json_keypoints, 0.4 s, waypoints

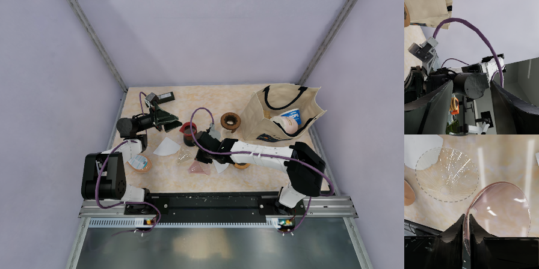R 205 74 92, 42 42 -81, -14 -85 -51, 5. L 282 142 295, 26 -95 15, -20 10 97, 50. Camera -106 20 854, 50 3 -87, 1 -100 -3
{"right": {"points": [155.0, 23.8, 189.3, 207.0, 84.3, 98.7, 203.5, 63.0, 85.9]}, "left": {"points": [251.0, 256.8, 276.5, 274.8, 145.9, 329.1, 288.6, 138.6, 260.8]}}

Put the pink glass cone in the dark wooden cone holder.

{"right": {"points": [159.5, 14.0, 263.3, 218.8, 65.4, 172.0, 217.9, 47.3, 163.4]}, "left": {"points": [251.0, 256.8, 276.6, 274.8, 145.9, 329.3, 288.6, 138.6, 260.7]}}
